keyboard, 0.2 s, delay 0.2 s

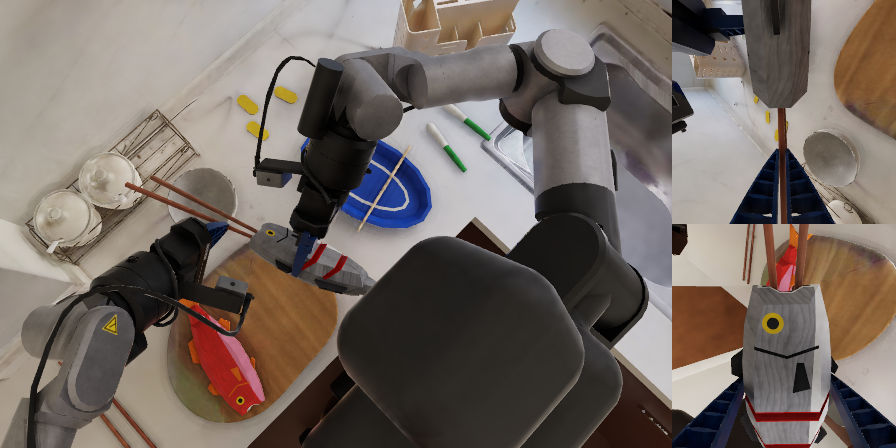R -47 834 125, -30 71 -64, 28 71 65, 77. L -180 820 165, 43 70 57, -30 71 -64, 6. Camera 1240, 0 98 21, 100 0 0

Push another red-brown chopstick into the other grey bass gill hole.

R> x41 L> d4 f1 s1 x6
